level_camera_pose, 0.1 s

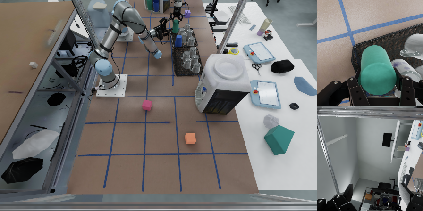R 107 734 1241, 90 -20 38, 24 97 -4, 87. L 175 886 1516, 1 100 0, 98 0 -22, 61. Camera 1004, -2 88 48, 100 2 0
R527683560590480538524597496087 L544721629501600500598500478061

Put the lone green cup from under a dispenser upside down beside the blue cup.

R527683560590480538524597496088 L544725629500600500598500478075
